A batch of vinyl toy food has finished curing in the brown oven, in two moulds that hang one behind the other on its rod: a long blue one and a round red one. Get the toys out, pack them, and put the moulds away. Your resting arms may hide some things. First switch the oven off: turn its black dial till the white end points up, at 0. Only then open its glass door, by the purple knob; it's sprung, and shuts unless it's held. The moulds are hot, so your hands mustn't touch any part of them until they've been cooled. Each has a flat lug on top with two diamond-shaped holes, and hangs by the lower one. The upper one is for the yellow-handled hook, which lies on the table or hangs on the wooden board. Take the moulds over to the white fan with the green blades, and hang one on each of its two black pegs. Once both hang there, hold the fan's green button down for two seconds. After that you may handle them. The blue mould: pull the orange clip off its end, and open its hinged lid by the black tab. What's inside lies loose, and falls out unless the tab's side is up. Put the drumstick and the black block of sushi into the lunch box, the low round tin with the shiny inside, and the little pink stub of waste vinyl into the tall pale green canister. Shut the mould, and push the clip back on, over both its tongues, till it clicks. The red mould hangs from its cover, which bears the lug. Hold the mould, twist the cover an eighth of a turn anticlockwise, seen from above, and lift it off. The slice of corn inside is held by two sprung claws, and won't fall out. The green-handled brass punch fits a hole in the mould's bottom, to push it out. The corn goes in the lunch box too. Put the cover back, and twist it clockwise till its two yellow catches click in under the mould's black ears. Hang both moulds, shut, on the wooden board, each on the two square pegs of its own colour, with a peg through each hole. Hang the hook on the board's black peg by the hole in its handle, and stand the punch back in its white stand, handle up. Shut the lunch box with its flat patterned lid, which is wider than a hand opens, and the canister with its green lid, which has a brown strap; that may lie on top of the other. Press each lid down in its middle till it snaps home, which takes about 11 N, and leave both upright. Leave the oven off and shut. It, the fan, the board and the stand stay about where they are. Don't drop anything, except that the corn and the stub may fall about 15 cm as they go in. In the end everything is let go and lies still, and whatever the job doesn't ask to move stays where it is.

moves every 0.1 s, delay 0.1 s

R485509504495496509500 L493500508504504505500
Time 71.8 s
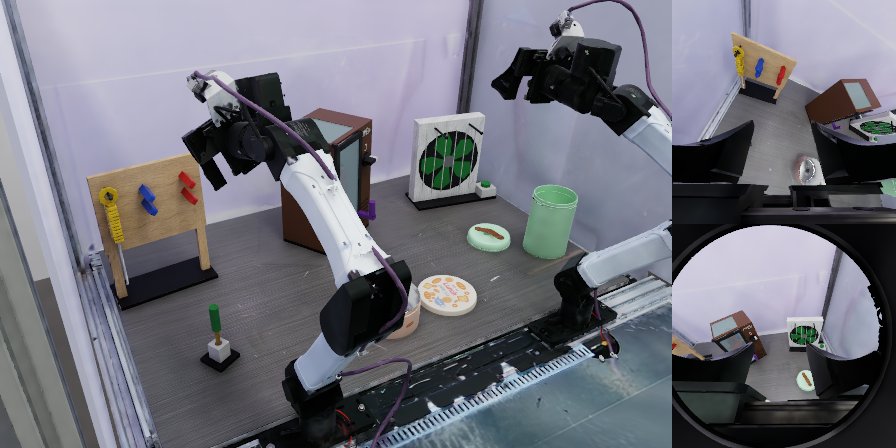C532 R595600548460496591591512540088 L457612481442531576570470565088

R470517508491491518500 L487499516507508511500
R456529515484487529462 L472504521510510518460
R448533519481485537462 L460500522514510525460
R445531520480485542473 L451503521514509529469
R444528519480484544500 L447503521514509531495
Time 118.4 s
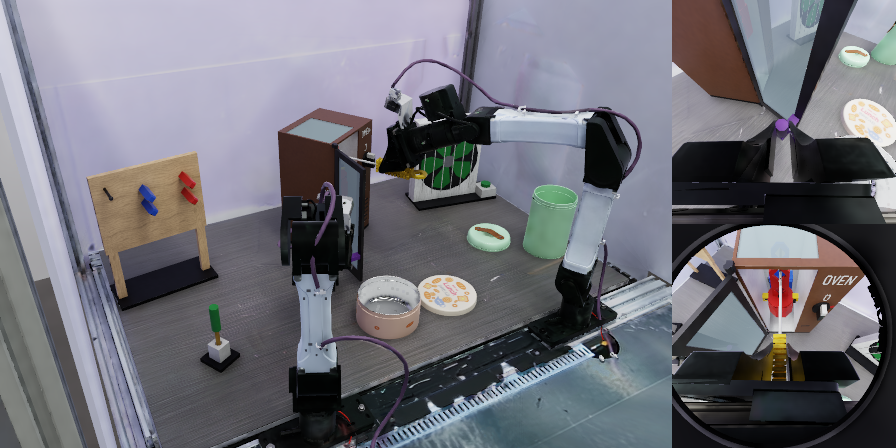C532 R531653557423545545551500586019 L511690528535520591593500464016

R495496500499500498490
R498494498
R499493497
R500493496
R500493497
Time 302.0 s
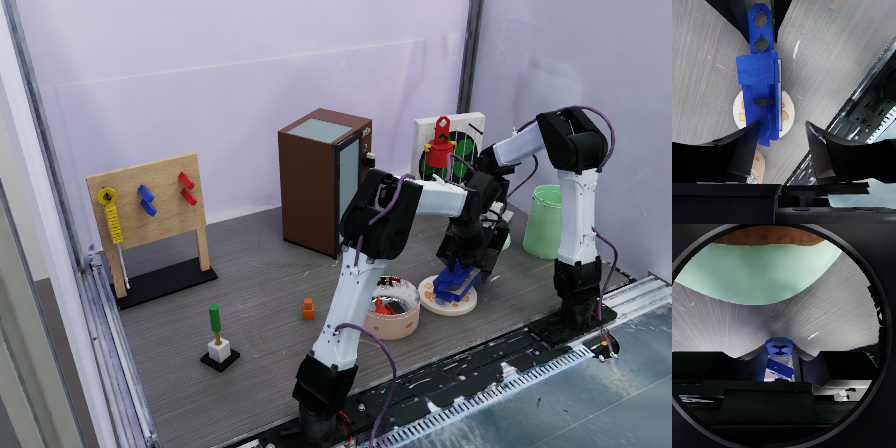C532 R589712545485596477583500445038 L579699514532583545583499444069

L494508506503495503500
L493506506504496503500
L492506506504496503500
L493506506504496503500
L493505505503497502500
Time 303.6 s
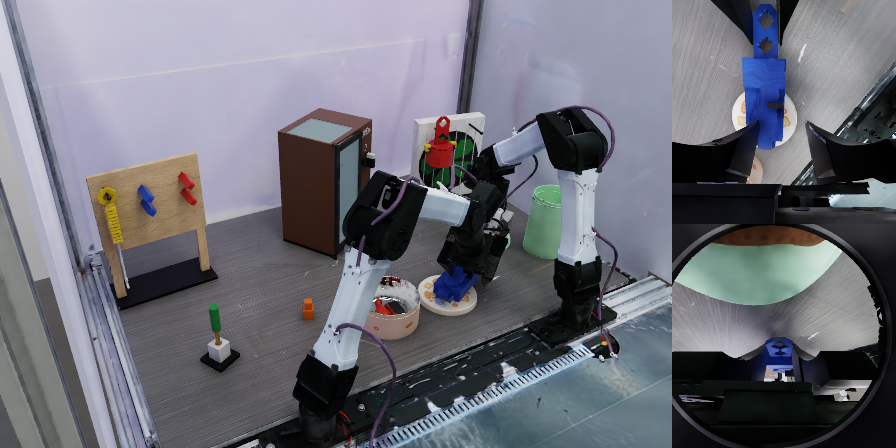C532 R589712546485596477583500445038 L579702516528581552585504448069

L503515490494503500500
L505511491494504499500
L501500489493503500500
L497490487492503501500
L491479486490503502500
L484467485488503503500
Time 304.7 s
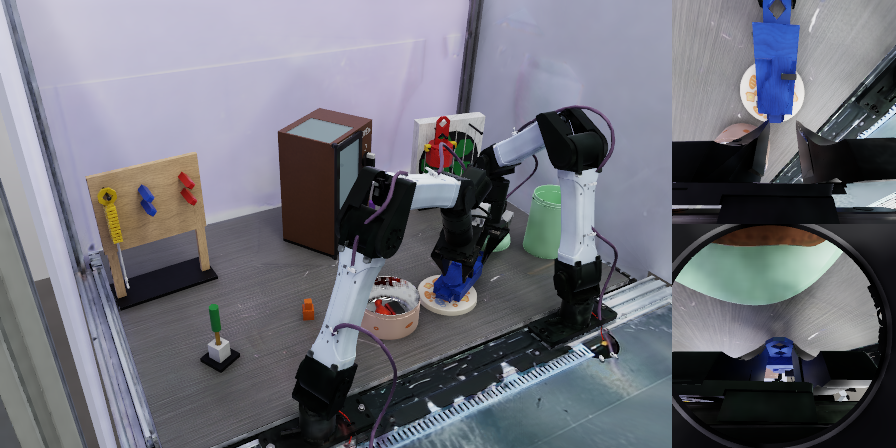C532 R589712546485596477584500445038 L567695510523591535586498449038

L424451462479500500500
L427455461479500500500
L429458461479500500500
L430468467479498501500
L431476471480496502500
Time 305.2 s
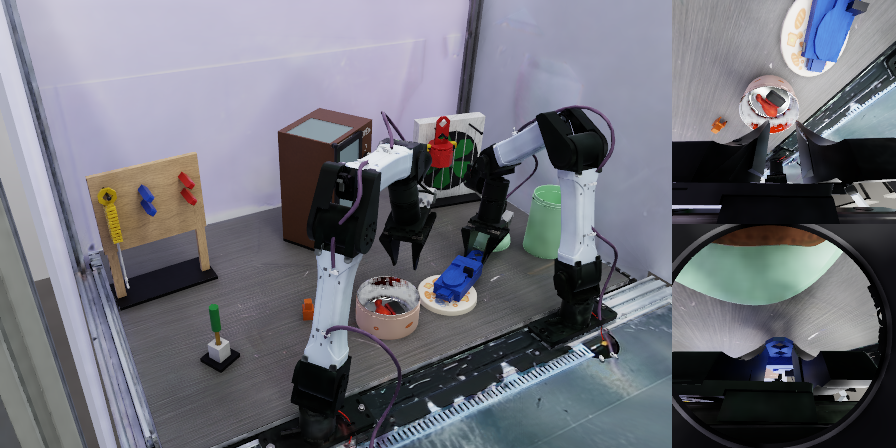C532 R589712546485596477584500445038 L539684503517597516590491458038

L429488476481492505500
L427498480482488508500
L428511484482483509500
L429523488481479511500
L432530495483478510500
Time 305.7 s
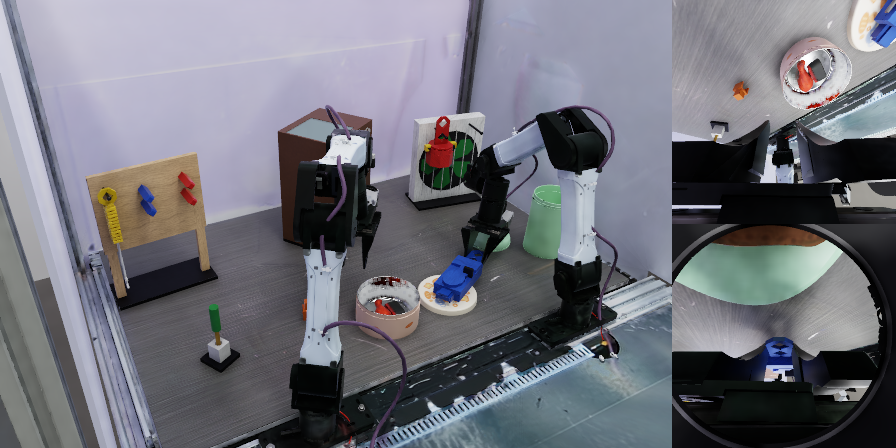C532 R589712546485596477584500445038 L511683501508600501597492478038

L435533500485476510500
L449530499486480507500
L462526497487483504500
L481515497490489500500
L493506498494494498500
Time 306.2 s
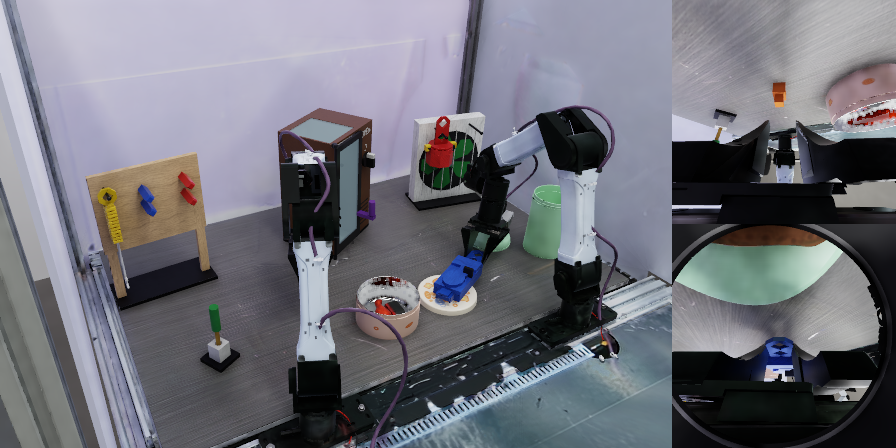C532 R589712546485596477584500445038 L490698502500599484600501505038

L498496499497497497500
L500491499499498497500
L500491498499498498500
L500491497498498498500
L499492496498498498500
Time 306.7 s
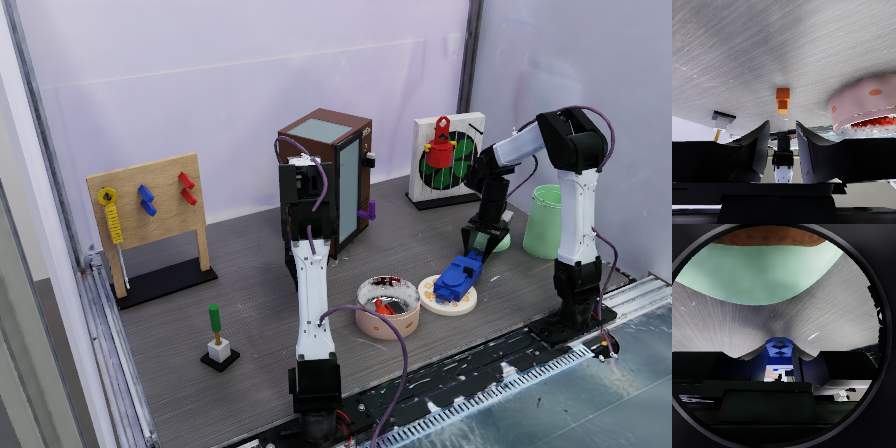C532 R589712546485596477584500445038 L489700502500598482600502507038

L500492496498498498500
L500492495498499498500
L500494494497499498500
L502496495497499498500
L502498497
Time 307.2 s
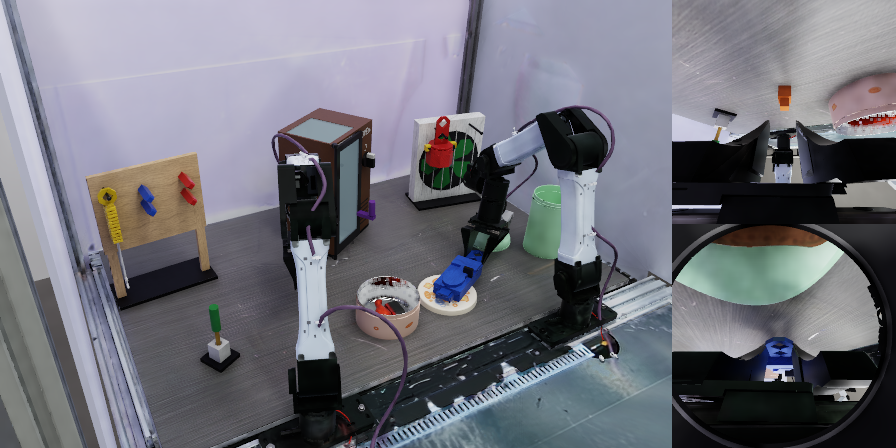C532 R589712546485596477584500445038 L488699502500598482600502509038

L502500498
L501501499
hold
hold
hold
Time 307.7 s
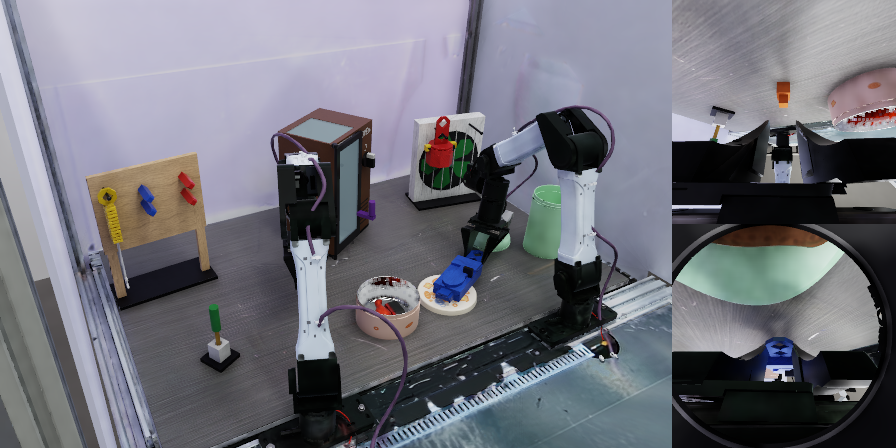C532 R589712546485596477584500445038 L489698501502598480600500509038

L501510499
L502518497500499500500
L502526496500498500500
L502531496500497500500
L501528499
L501525501
L500522500501499500500
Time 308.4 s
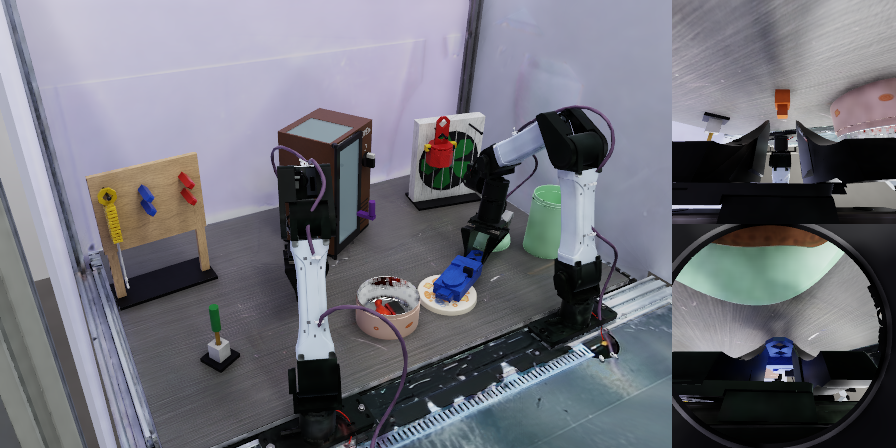C532 R589712546485596477584500445038 L489705499503597478599500511038

L500519499
L500516498
L500513496499500500500
L500506501500500500500
L499501506502500501500
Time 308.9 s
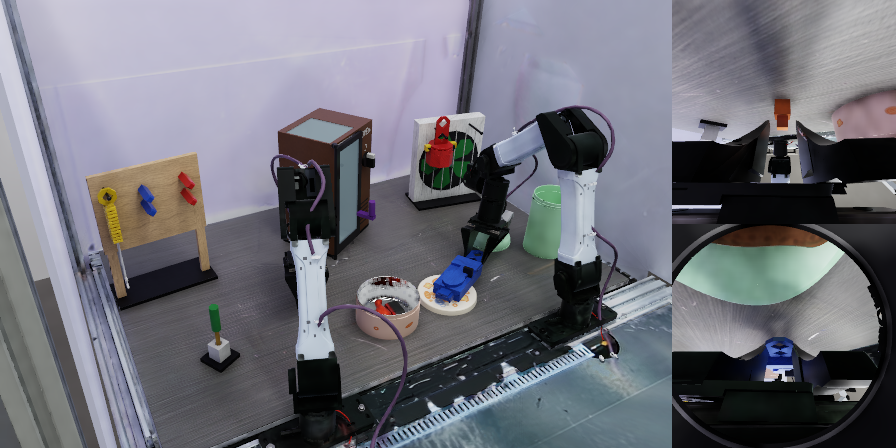C532 R589712546485596477584500445038 L489709499503598478599500512038

L499500506
L499499506503500501500
L499499505
L499500505
L499500505
L499500505
L499499505
L499499504
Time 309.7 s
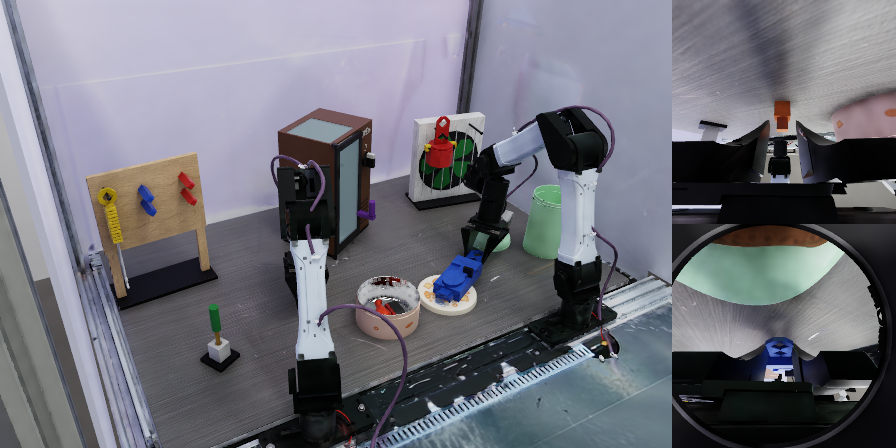C532 R589712546485596477584500445038 L489710500503598478599500512038

L499499503
L500499502
hold
hold
hold
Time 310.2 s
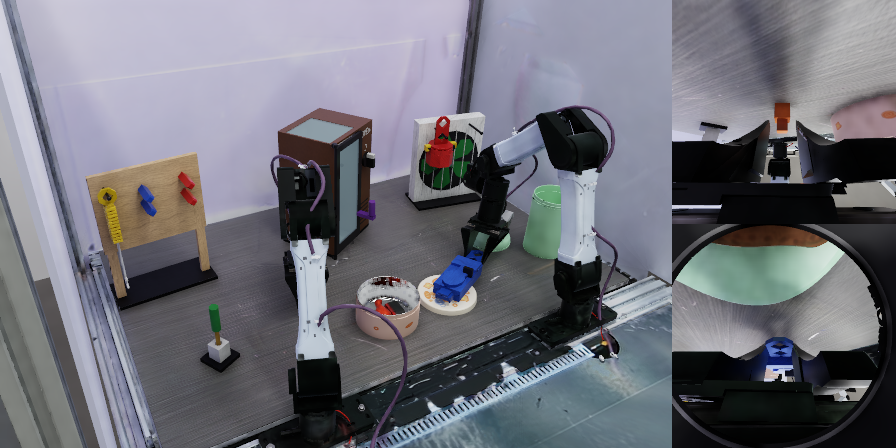C532 R589712546485596477584500445038 L489710501503598480599500512038

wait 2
R500490500 L500499500500500500462
R499480500500499499490 L500499500500500500462
R500469497499499499490 L500499500500500500475
R501458495498498499490 L500499500500500500486
R501450491497499500490 L500499500500500500486
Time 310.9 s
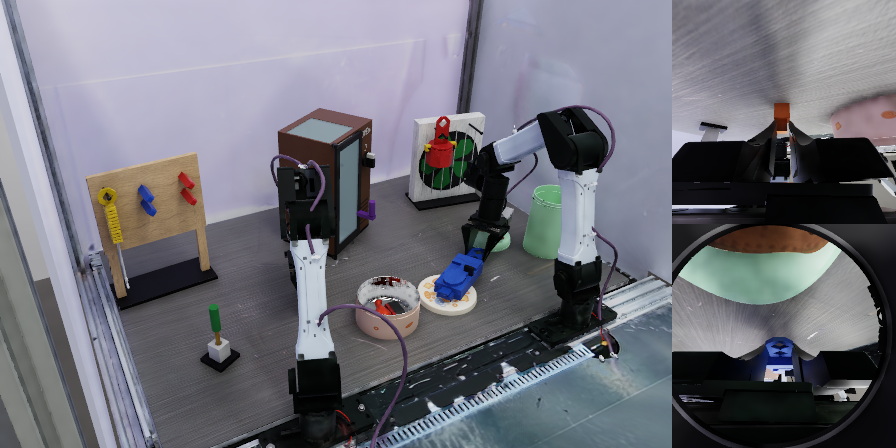C532 R590710547487597479584500445038 L489710501503598480599500512015

R501448487496499500490 L500499500500500500486
R502451484494499499490 L503487496499502499490
R503454483493499499490 L505475493498504498490
R502459483493499499490 L511466486499507496490
R502463484494499500490 L515461479500509494490
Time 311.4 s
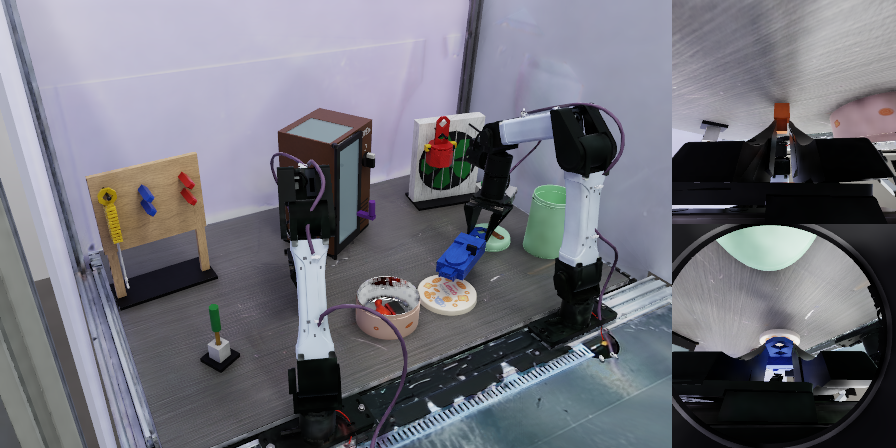C532 R590696548488597481584500446038 L489708501503598480599500512015

R500470488496499501490 L528457472511515490490
R498476492498499502490 L539457468520521486490
R497482493 L547456462526523485490
R497485493 L550455468531524484490
R498486492 L553461481534521486490
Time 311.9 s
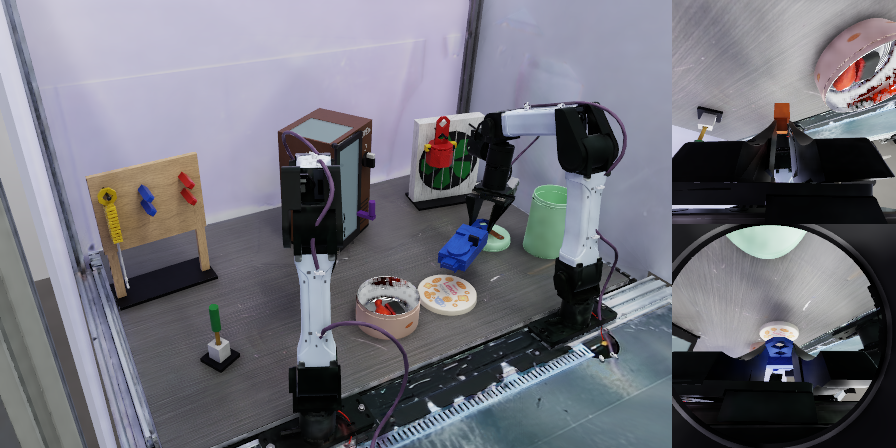C532 R590691548488597480584499446038 L499690490510600498599490495015

R498486492 L557469490534518488490
R498486492 L560478505537514491490
R497486492 L562483518539510493490
R497488493 L569486529542506492490
R497491493 L574485538545503492490
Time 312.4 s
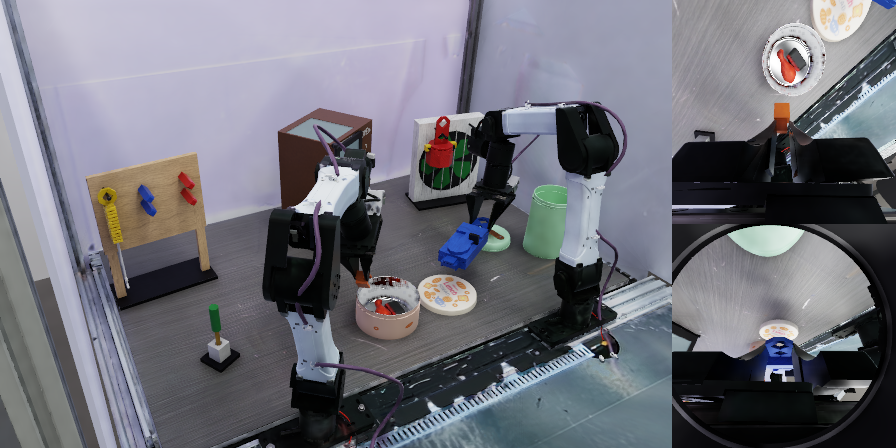C532 R590689547488597480584499446038 L520676483525589538593489466015

R498496494 L578490537543504491490
R499499496 L579492535540504490490
L568493532532504491490
L559492529526505492490
L542495530515503493490
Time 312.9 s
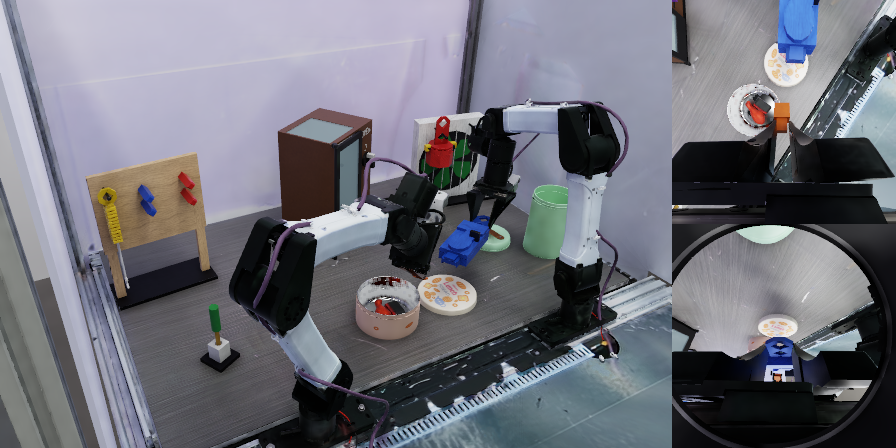C532 R590687545487597478584499446038 L549675487540566564585499448015

L529502527507502496490
L516507522502501498490
L511506517501501499490
L509498515503500498490
L509493513504501497490
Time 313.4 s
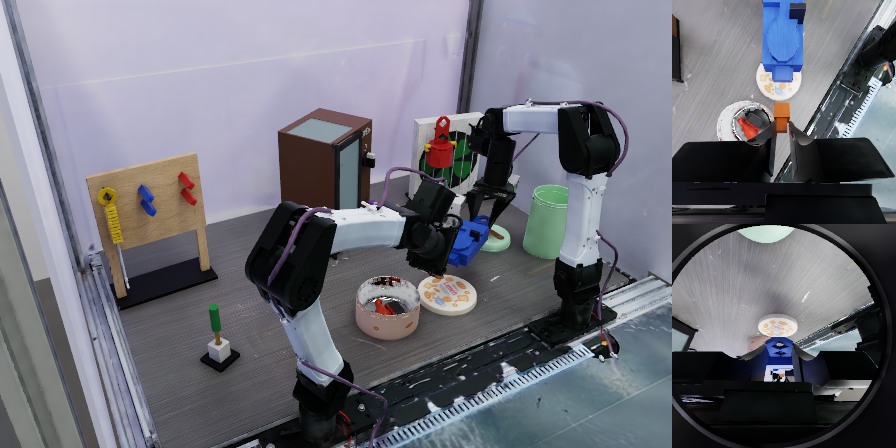C532 R590687545487597478584499446038 L556679492541564565585500447015

L509492512505501497490
L508493511505501497490
L508493511504501497490
L508493511504501497490
L507494510504501497490
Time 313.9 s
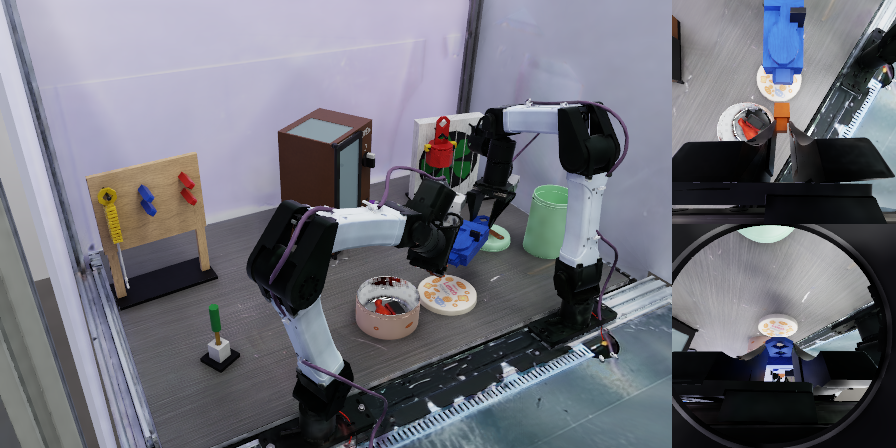C532 R590687545486597478584500446038 L556679493541563566585500447015

L505494508504501498490
L503496505503501498490
L502498502
hold
L499502499
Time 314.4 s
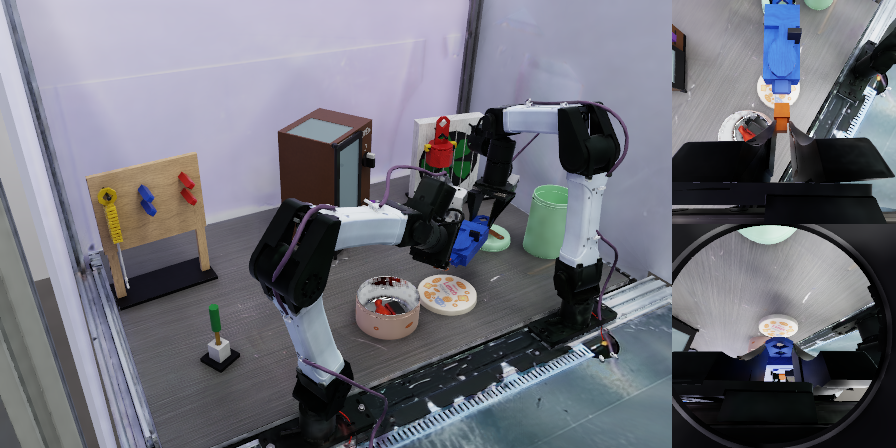C532 R589687546486597478584500446038 L558677495544559568584500446015

L499503498
L498503498
L499503498
L499503498
L498503498
L498503498
L499503498
L499503498
L499503498
L499503498
L499503498
L499503498
L499503498
L500502501
L501501503498501499490
L503500507
L505498510498501498490
L508496514
L511490516501501497490
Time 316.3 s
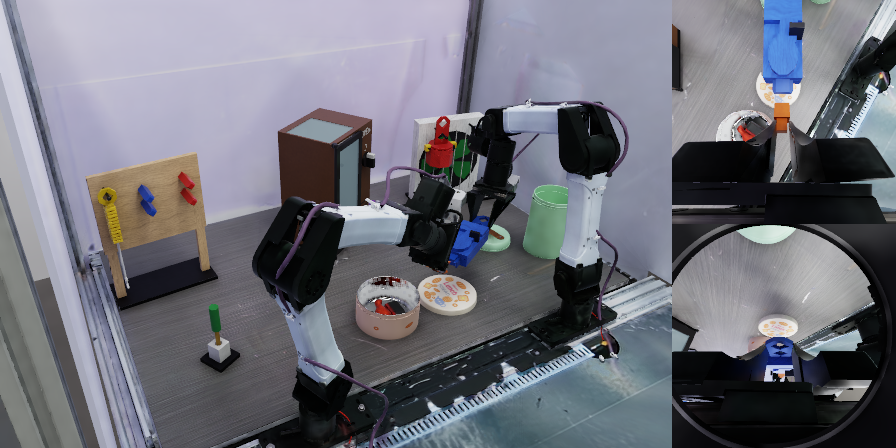C532 R589687546486597478584500446038 L558679496543562566584499446015

L512486517502501496490
L512486517503501496490
L510487516503501497490
L509488515503500497490
L509486513504500498490
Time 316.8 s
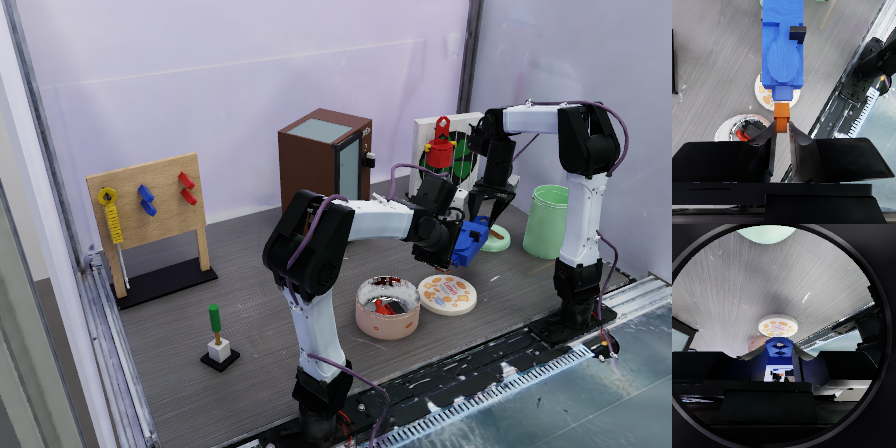C532 R589687546486597478584500446038 L560681499543563564584498446015

L509485510505500498490
L506492507505500499490
L503500503504500499490
L503502504504500499490
L502505504505500498490
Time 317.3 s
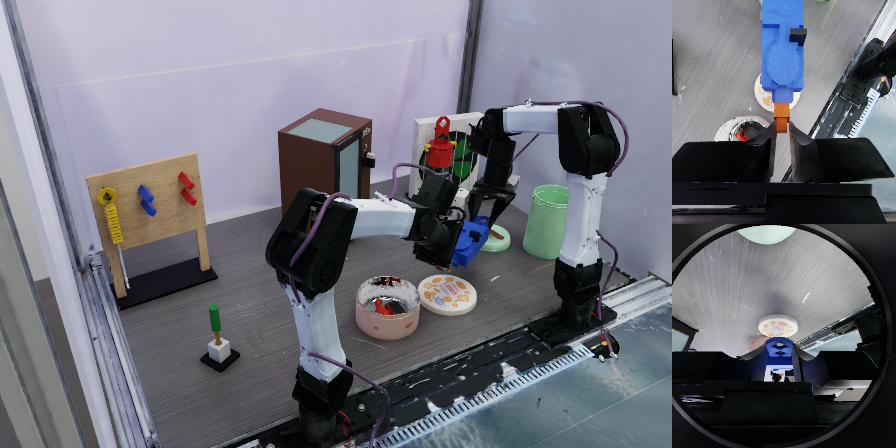C532 R590688546487597478584500446038 L560681500543564564584498446015

L504500506507499496490
L505494509510499494490
L507487512517499490490
L508480513523499486490
L507475511529499482490
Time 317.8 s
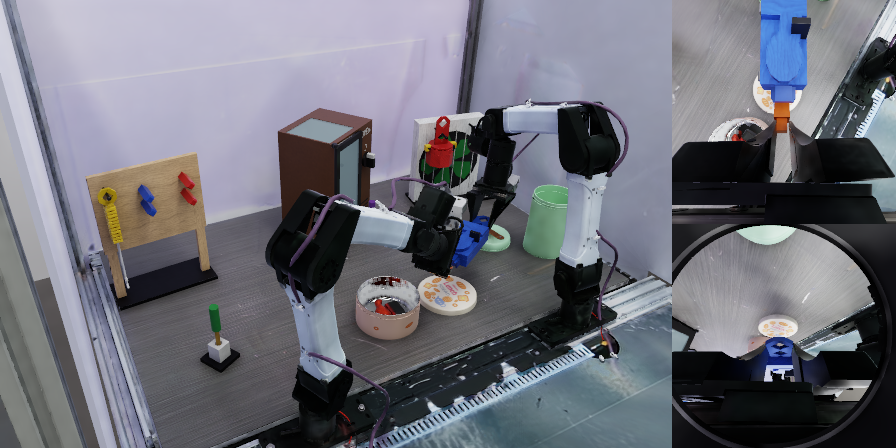C532 R590688546487597478584500446038 L560685500544561566584497446015

L508466511533499479490
L508466510533499479490
L507469510531499480490
L504484505522499487490
L502499501514499494490
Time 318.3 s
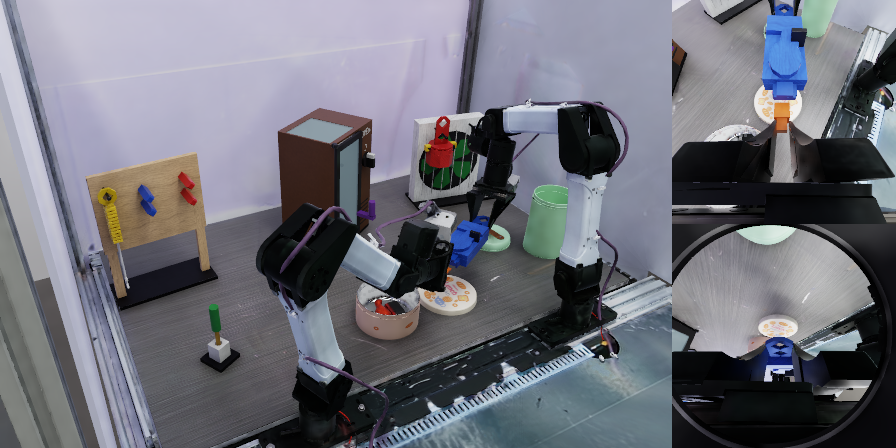C532 R590688546487597478584500446038 L560688500552534578584497445015

L506492505510499496490
L509482509509499496490
L508476510509499495490
L507476509508499495490
L507479508507500496490
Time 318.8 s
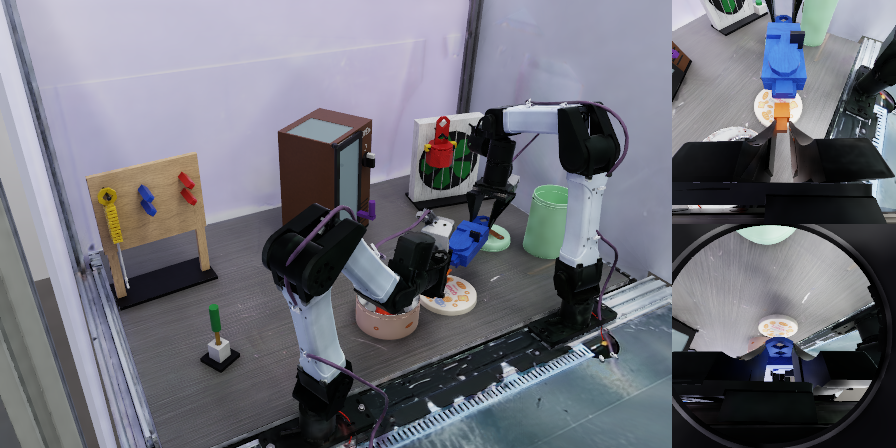C532 R590688546487597478584500446038 L560689500553527580584498445015

L506481507506500496490
L506482507506500497490
L506482507506500497490
L506483506505500497490
L505487505504499498490
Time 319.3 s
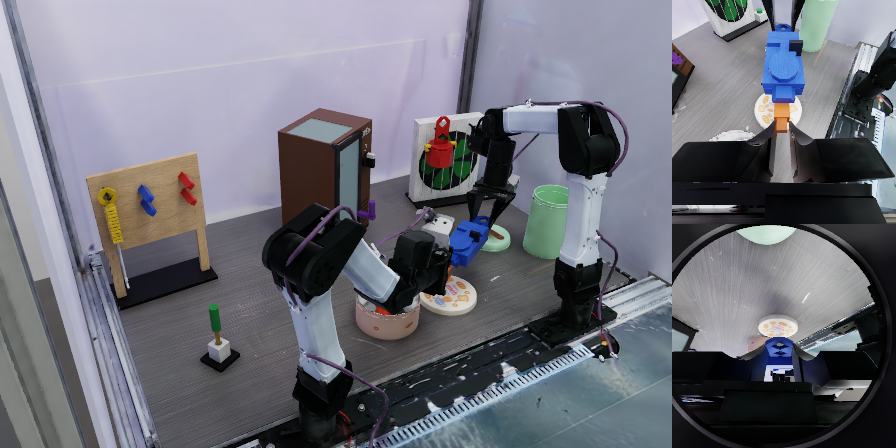C532 R589687546486597478584500446038 L561687501553525581584499445015

L504489504503499498490
L503490503503499497490
L502491502502500497490
R500501502 L502492502502500497490
R500501502 L502492502502500498490
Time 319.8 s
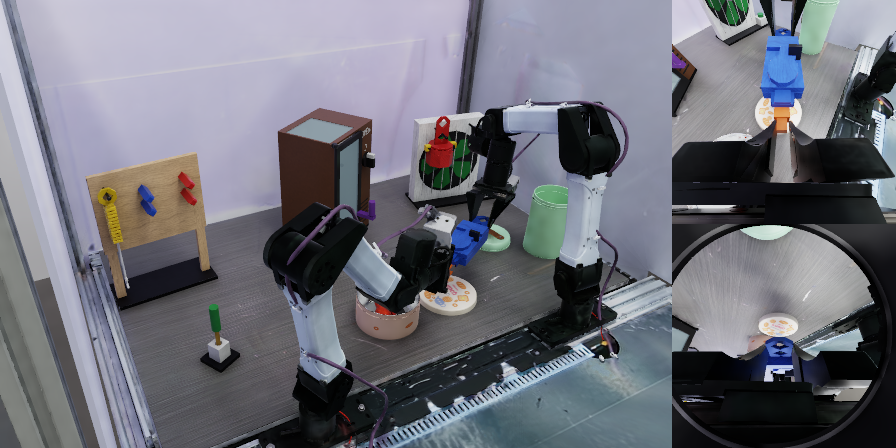C532 R589687545485596477584500446038 L561686501553524582584500446015

R500501502 L501493502
R500501502 L502493502
R500501502 L502493501
R500501502 L501493501
R500501502 L501493501
R500501502 L501493501
L501493501
L501494501
L501494501
L501494501
L501494501
L501495501
L501495501
L500497501
L500497500
L500498500
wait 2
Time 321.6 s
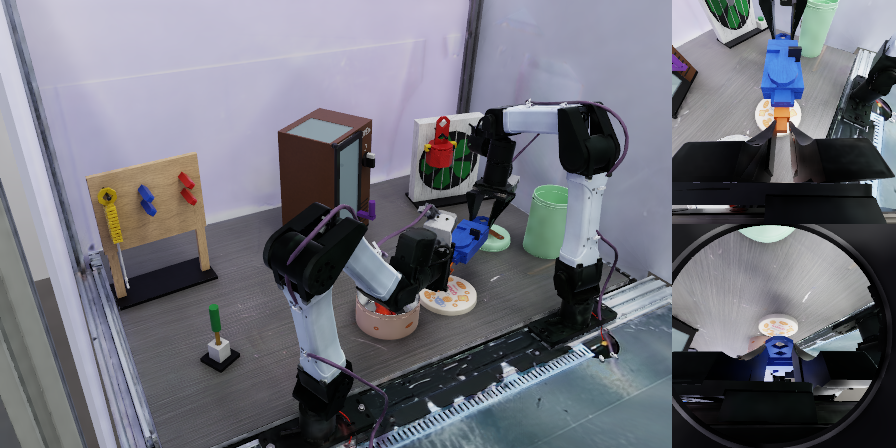C532 R589687545486597478584500446038 L562685502553522582584499446015

hold
hold
hold
hold
hold
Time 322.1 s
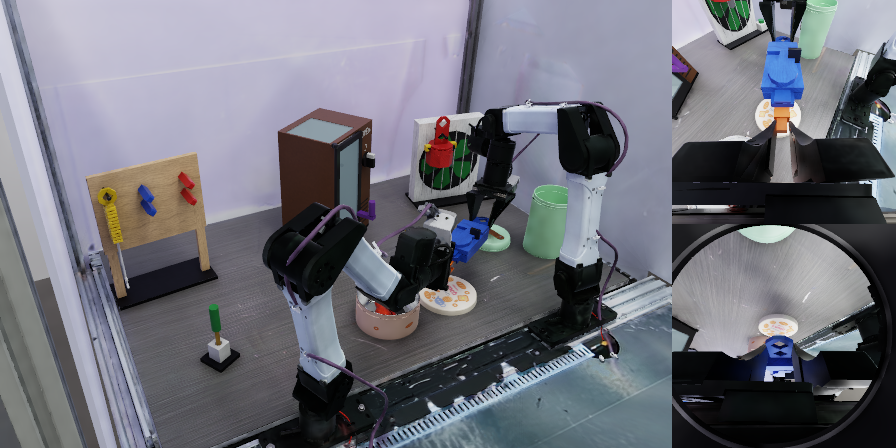C532 R589688545486597478584500446038 L562684502553521582584499446015

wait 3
L495509493497500502490
L490517487495499503490
L486521482494499504490
L482527477492499506490
R502500502 L483532472485501509490
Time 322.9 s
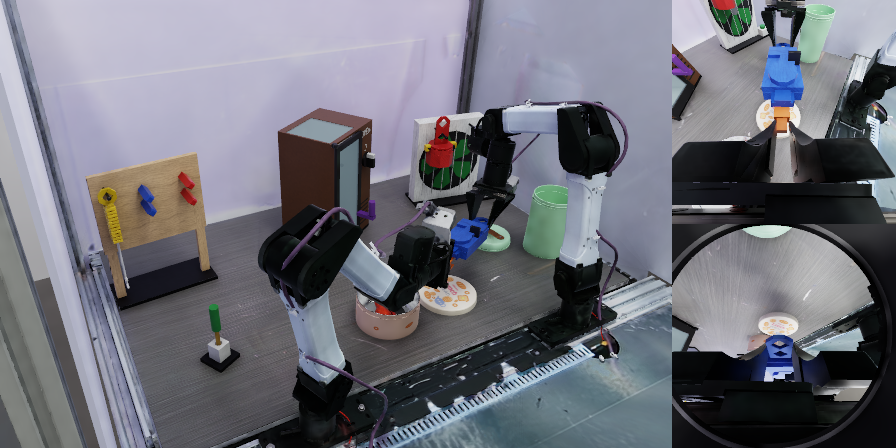C532 R589687545485596476584500446038 L561682501553519583584499446015

R503501504 L484536470479502513490
R503501505 L479539468466502522490
L473545465454501530490
R499497496 L474543468450501534490
R498496495497501502490 L474544466449502536490
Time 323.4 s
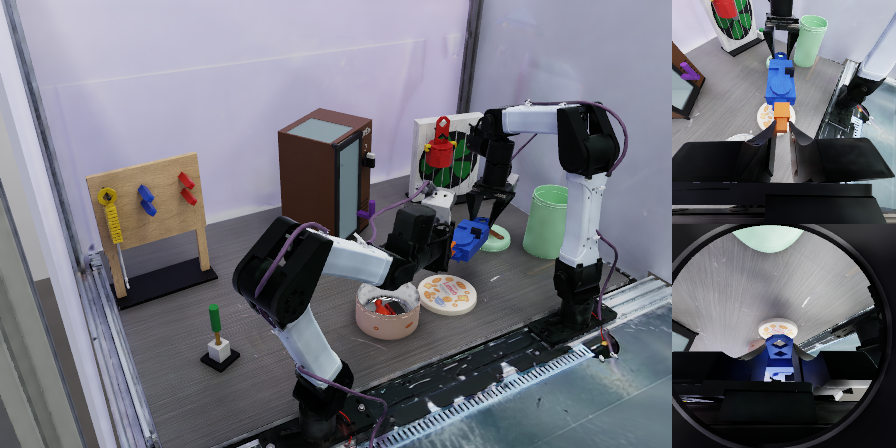C532 R590688547489597481585499447038 L560670498554525581584496445015

R498496495497501502490 L479543475456501533490
R498496495497501502490 L487538486464501528490
R498497495497501502490 L489546489472501522490
R498497495 L486561488478500518490
R499498496 L482568484480500517490
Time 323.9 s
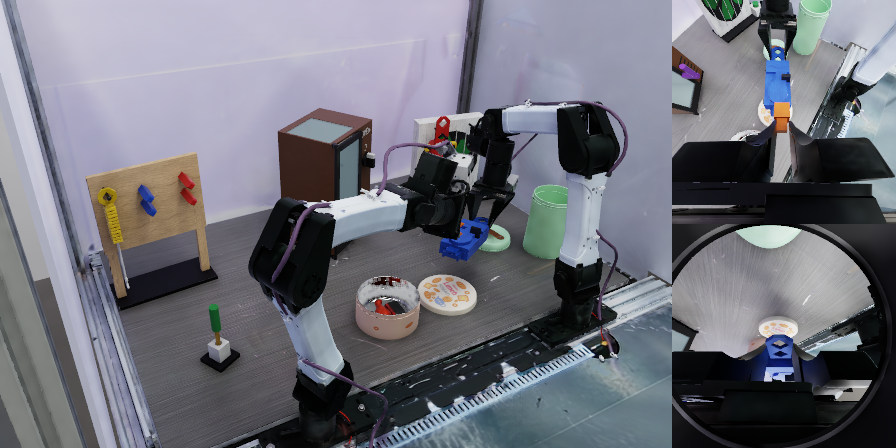C532 R589688546487597479585500447038 L563661501550545574584497445015

R500499498 L483562484482500515490
L482560483482500515490
L482560483482500515490
L483560483482500515490
L482560483482500515490
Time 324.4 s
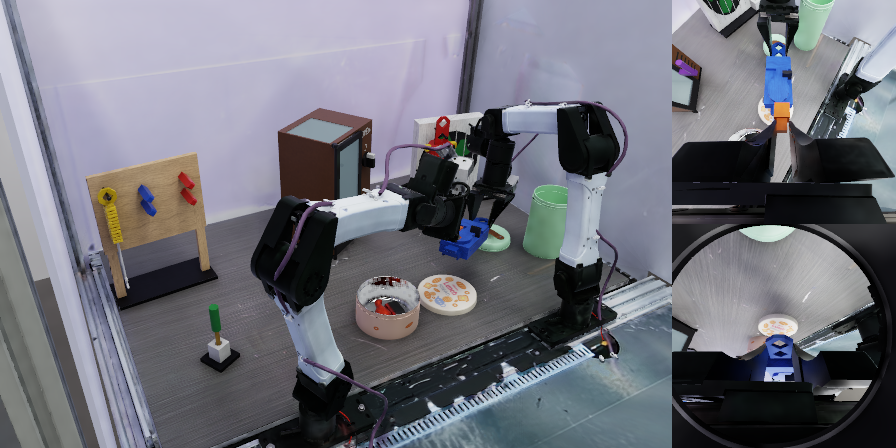C532 R589688545486597478585500447038 L563662501550547573584497445015

L483557483482500514490
L484547483485500512490
L488528486489500508490
L492514489494500505490
L494506493496500503490
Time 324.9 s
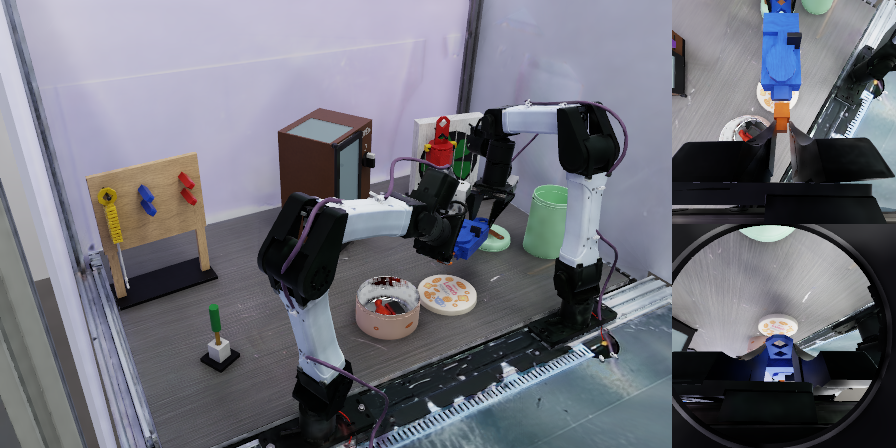C532 R589688545486597478585500447038 L560676498544561566584499446015

L496503495
L498501497
L499498499
L500497501
L501496501
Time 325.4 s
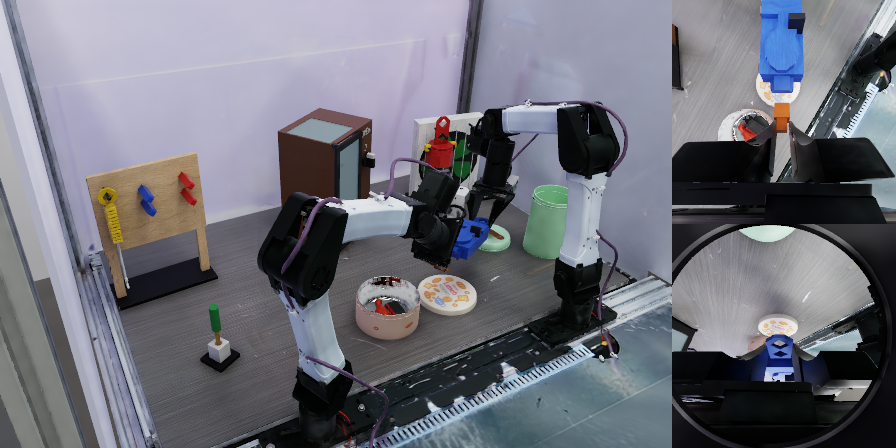C532 R589688545486597478585500447038 L558678496542565564584499446015

L501496501
L501496501
L501496501
L501496501
L501496501
L501496501
L501497501
L501497501
L501498501
L501498501
L501498501
L500498500499500501490
L500497499498500501490
L500493499496500502490
L500489499494500503490
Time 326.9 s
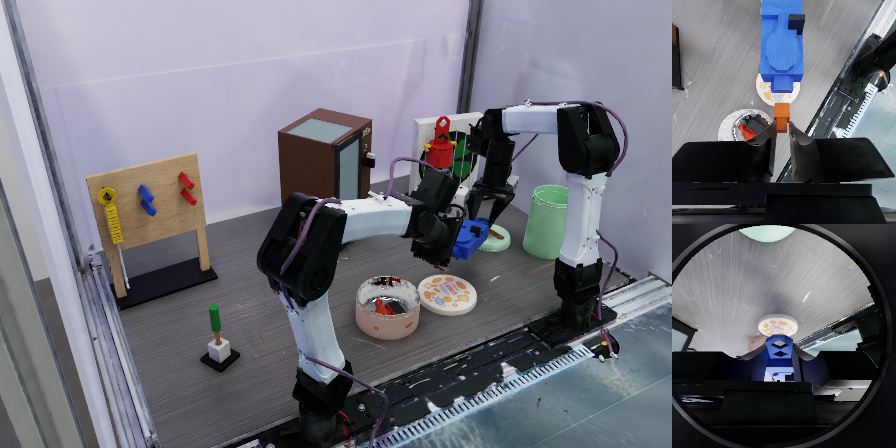C532 R589688545486597478585500447038 L558677496542565564584499446015

L501487500494501503490
L501491500493501504490
L500500501493500504490
L501503503494500504490
L500505502495500503490
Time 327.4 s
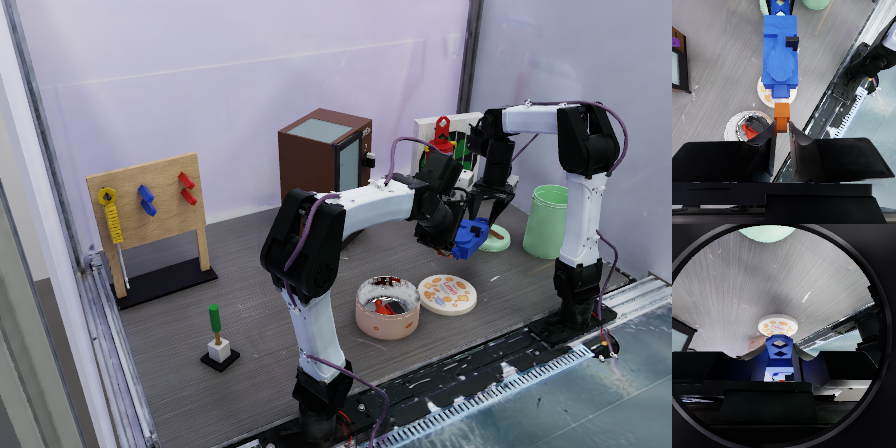C532 R589688545487597478585499447038 L560670497542565563584498446015

L500506501496500503490
L499506500496500502490
L499506501496500502490
L500505501497500502490
L500505501497500502490
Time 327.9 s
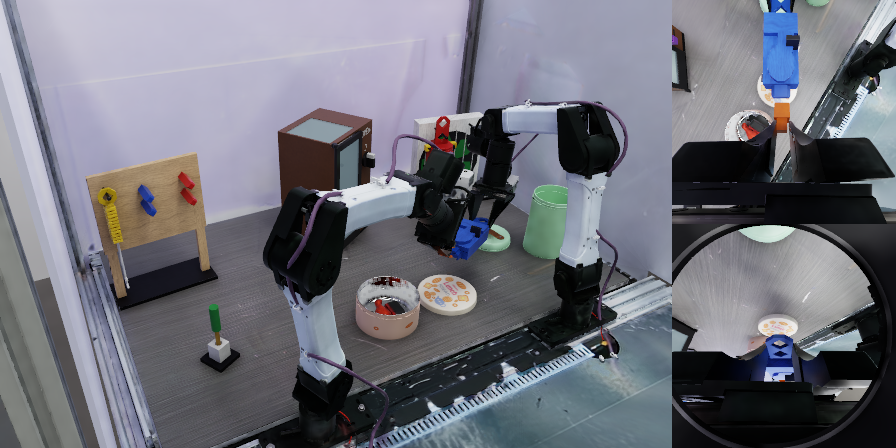C532 R589688545487597478585499447038 L560670497541567562584498446015

L500505501
L499504500
hold
hold
hold
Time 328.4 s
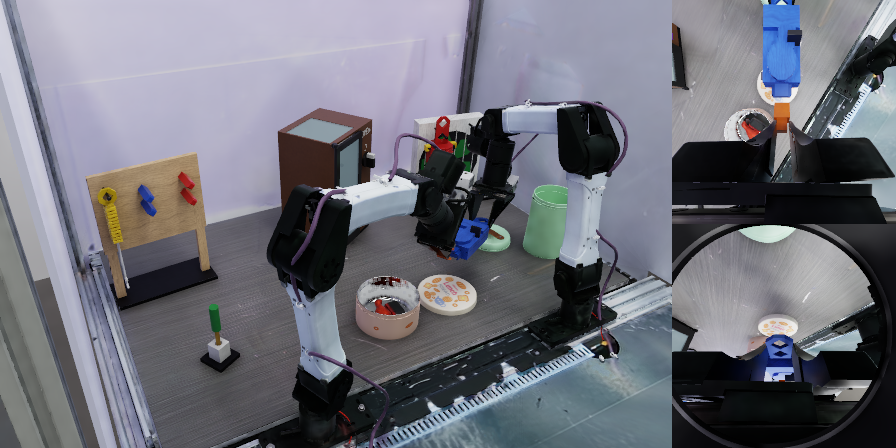C532 R589688545487597478585500447038 L560671497540569560584499446015

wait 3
L502498502
L503497504
L505498507
L506500509499500501490
L506502510
L506503511
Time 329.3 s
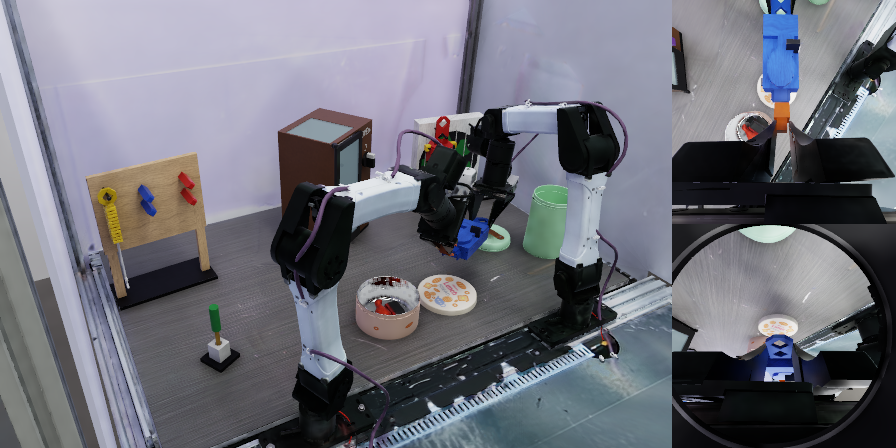C532 R589688545487597478585500447038 L561670500540569560584498446015

L504504508498500501490
L503504506
L502503503
L501503500
L500505498
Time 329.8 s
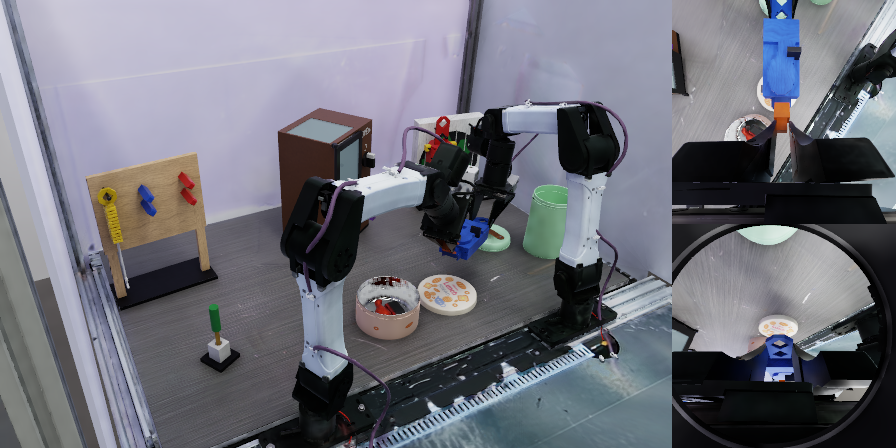C532 R589688546487597478585500447038 L563671503539571559584498446015

R499499498 L499508497501500500490
L499510497502500500490
L499513497503500500490
R499499498 L500512499506500499490
L502508501509500498490
L504500503515500493490
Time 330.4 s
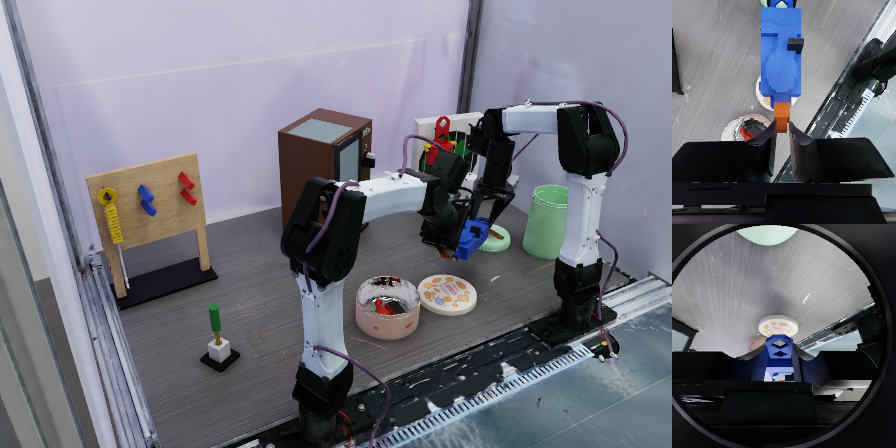C532 R589688546487597479584500446038 L563675502539571559584498446015

R499499498 L504497505520499490490
R499499497 L504493504525499487490
R499498497 L504489504528499485490
R499498497 L503488503529499485490
R499498497 L501487502528499485490
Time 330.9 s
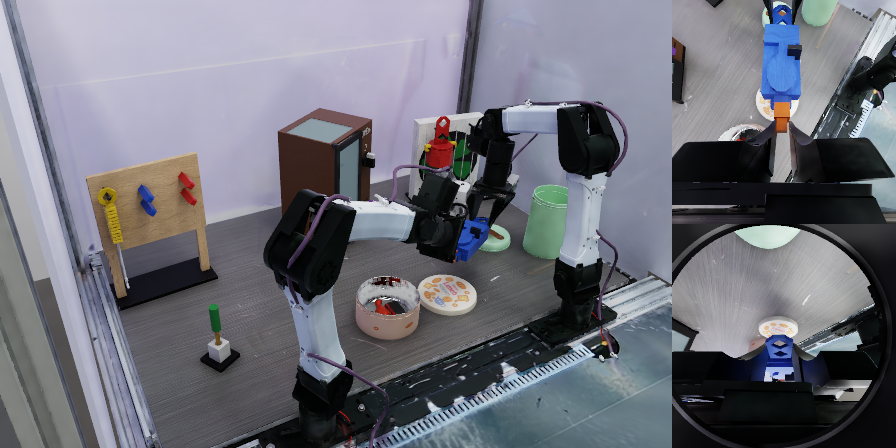C532 R590688546487597479584500447038 L563677502546553571585498447015

R499499497 L499497497521500491490
R499499498 L496507492513500496490
L498505496507500498490
L500502499503501499490
L500502499
